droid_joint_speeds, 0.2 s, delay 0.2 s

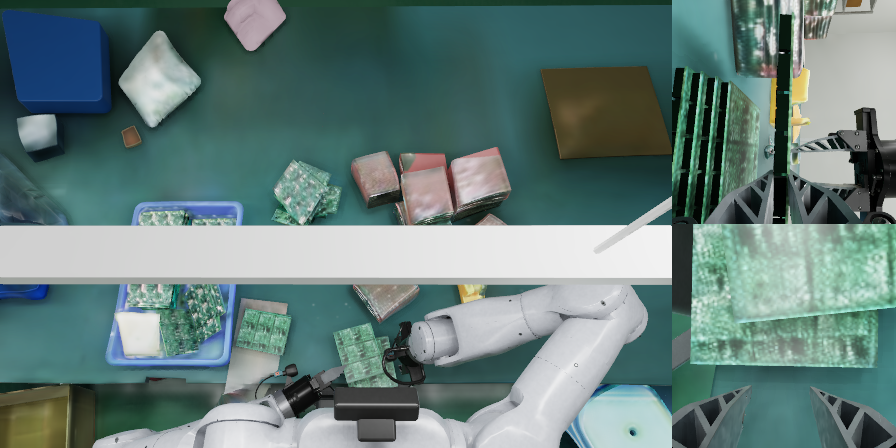R joints 8 -49 -58 -130 55 34 0, 183 -96 70, -4 22 -97, 99 16 0, 30. L joints 104 -32 -23 -99 -108 -9 -42, 155 39 69, 52 -84 -15, 8 -13 99, 7. Camera 52 45 1311, 36 1 -93, 1 -100 -1

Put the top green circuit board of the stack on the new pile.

[0.00, 0.00, 0.00, 0.00, 0.00, 0.00, 0.00, 0.64, 0.43, -0.21, -0.34, -0.22, -0.73, -0.90, -0.15, 1.00]
